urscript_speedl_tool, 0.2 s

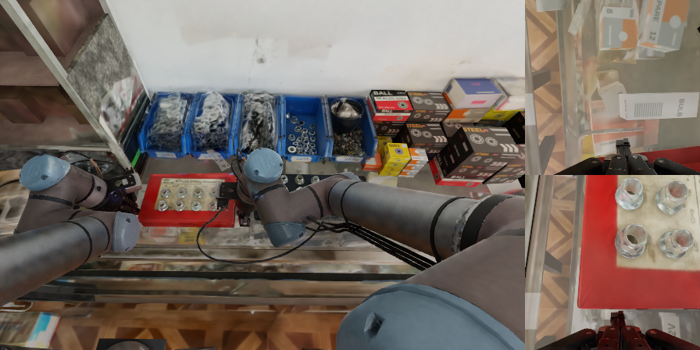R -56 737 331, -21 97 9, 0 -10 100, 0. L -369 735 334, 21 96 17, 0 -17 99, 0. Camera 759, 1 84 54, 100 -1 0

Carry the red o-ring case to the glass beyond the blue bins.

speedl(in_tool([-0.001, 0.024, 0.001, 0.07, 0.00, 0.01]), a=5) # right
rq_move(254) # right
speedl(in_tool([-0.002, 0.024, 0.006, 0.14, 0.00, -0.03]), a=5) # left
rq_move(255) # left
